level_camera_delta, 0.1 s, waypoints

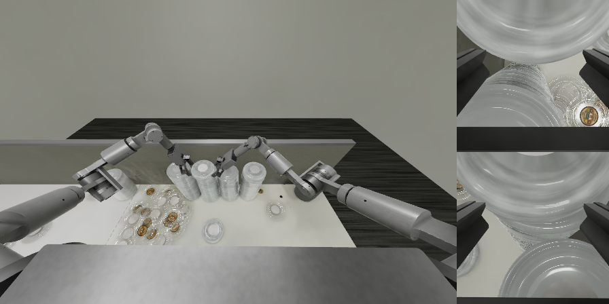R -95 681 506, -63 77 7, 12 0 99, 74. L -245 674 509, 32 95 3, 8 0 -100, 74. Base. Camera 1042, 0 71 71, 100 0 0

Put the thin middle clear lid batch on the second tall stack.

R499524504501499502499 L499526504500501499500 B500500499
